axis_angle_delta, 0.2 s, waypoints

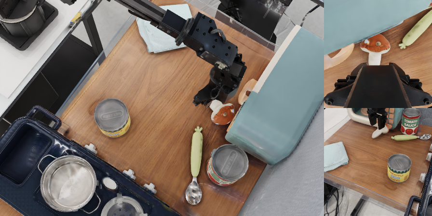R 431 80 63, 3 -4 -100, -31 -95 3, 38. Camera 503 -186 796, -18 24 -95, 80 59 0

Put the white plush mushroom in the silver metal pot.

position: 0.0 0.7 0.2; rotation: 0.99 -0.15 -0.06 0.8; gripper: 3.9
